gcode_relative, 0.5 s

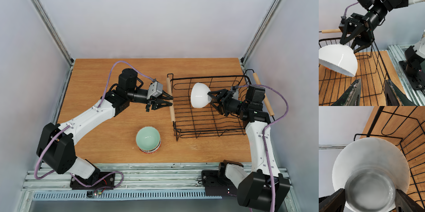R 298 -238 240, 64 65 -42, -23 -37 -90, 53. L 247 -48 301, -11 -98 -16, -99 12 -1, 28. Camera -151 2 941, 51 -1 -86, -1 -100 1

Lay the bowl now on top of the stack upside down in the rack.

T1 G91 G1 X26.7 Y-16.3 Z-35.2 A-20.6 B12.3 C-1.5 S46.8
T2 G91 G1 X-59.7 Y75.0 Z-38.9 A20.9 B-18.2 C-5.7 S27.6
